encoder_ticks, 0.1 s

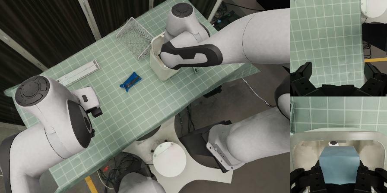R joints 1 1 6 -143 0 144 135, 465 -190 146, 0 0 -100, -12 99 0, 39. L joints 0 -40 1 -154 1 112 46, 322 259 304, -4 0 -100, -100 0 4, 85. Camera 141 113 964, 24 -12 -96, -47 -89 0
2065,2060,2114,423,2045,3686,3588,39,2051,1594,2058,297,2058,3317,2568,85

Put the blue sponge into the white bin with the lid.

2065,2060,2114,422,2045,3686,3588,66,2051,1594,2058,297,2058,3317,2568,85
